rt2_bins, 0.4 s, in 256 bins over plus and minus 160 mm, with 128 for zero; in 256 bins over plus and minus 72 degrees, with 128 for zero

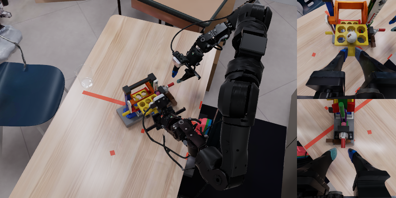R 219 -133 107, 43 49 -76, 77 -64 1, 31. L 241 88 158, 59 -53 -61, -65 -76 2, 17. Camera 99 646 1151, 16 -52 -84, -95 -30 0

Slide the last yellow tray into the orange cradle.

0 128 128 128 128 128 128 171 135 124 127 128 126 128 255
